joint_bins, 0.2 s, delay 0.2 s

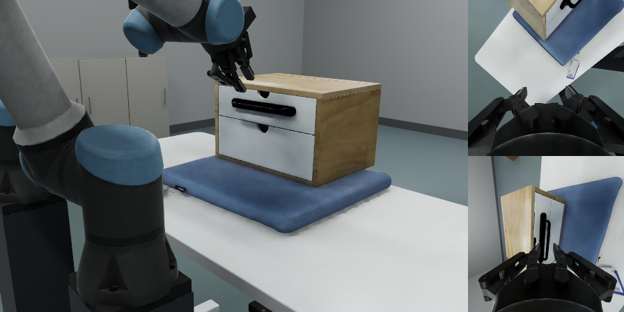R joints -172 -114 139 -155 -91 89, 397 -66 274, 63 7 -77, -76 -12 -64, 30. L joints -205 -116 115 -90 -90 17, 338 244 319, 2 0 -100, -66 -75 -1, 85. Camera -290 -840 396, 62 73 -28, 76 -65 0

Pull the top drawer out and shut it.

129 129 128 126 127 130 90 128 128 128 128 128 128 255
